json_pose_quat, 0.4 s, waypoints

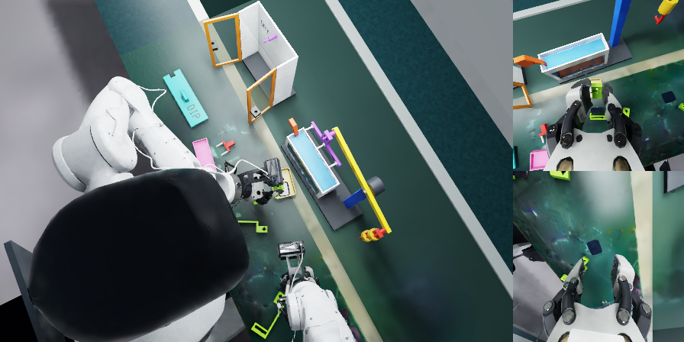R 270 -162 107, 9 24 -97, 95 -32 0, 50. L 335 85 160, 78 -21 -59, -27 -96 -2, 18. Camera 187 -75 1213, 10 21 -97, 90 -45 0
{"right": {"position": [0.270, -0.162, 0.107], "rotation": [0.074, -0.806, -0.578, -0.106], "gripper": 0.050}, "left": {"position": [0.335, 0.085, 0.160], "rotation": [0.054, 0.882, -0.126, 0.451], "gripper": 0.018}}

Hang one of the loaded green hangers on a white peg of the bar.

{"right": {"position": [0.269, -0.162, 0.107], "rotation": [0.073, -0.809, -0.575, -0.100], "gripper": 0.049}, "left": {"position": [0.361, 0.094, 0.200], "rotation": [0.035, 0.826, -0.056, 0.560], "gripper": 0.000}}
